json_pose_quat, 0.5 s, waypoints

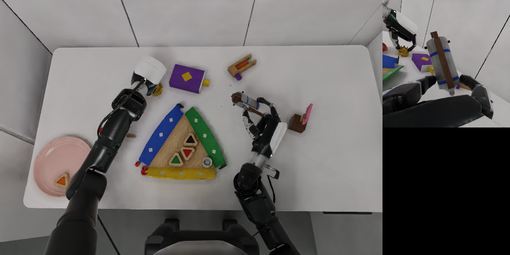R 455 -170 113, 84 54 -11, 54 -78 32, 40, tips -12 124 171, -10 186 169, -14 119 104, -35 126 109, -55 129 107. L 579 141 32, 14 22 -97, 85 -53 1, 29, tips 3 124 174, 1 176 171, 10 120 106, 31 124 110, 49 127 105. Camera 150 -7 849, 32 2 -95, -2 -100 -3
{"right": {"position": [0.455, -0.170, 0.113], "rotation": [0.079, -0.671, -0.326, -0.661], "gripper": 0.040, "thumb": [-0.012, 0.124, 0.171], "index": [-0.010, 0.186, 0.169], "middle": [-0.014, 0.119, 0.104], "ring": [-0.035, 0.126, 0.109], "little": [-0.055, 0.129, 0.107]}, "left": {"position": [0.579, 0.141, 0.032], "rotation": [0.060, -0.867, -0.481, -0.116], "gripper": 0.029, "thumb": [0.003, 0.124, 0.174], "index": [0.001, 0.176, 0.171], "middle": [0.010, 0.120, 0.106], "ring": [0.031, 0.124, 0.110], "little": [0.049, 0.127, 0.105]}}

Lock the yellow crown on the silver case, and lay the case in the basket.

{"right": {"position": [0.456, -0.157, 0.116], "rotation": [0.110, -0.656, -0.382, -0.641], "gripper": 0.000, "thumb": [-0.012, 0.123, 0.171]}, "left": {"position": [0.579, 0.140, 0.064], "rotation": [0.051, -0.868, -0.478, -0.124], "gripper": 0.000, "thumb": [0.003, 0.124, 0.175], "index": [0.001, 0.177, 0.171]}}
